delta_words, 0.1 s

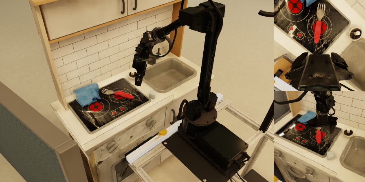R 10 557 714, -16 99 5, 21 -1 98, 56. Camera 660, 0 66 75, 100 0 0

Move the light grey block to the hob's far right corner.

R right 40 down 26 away 9 tipnear 2 cw 1 tipright 6
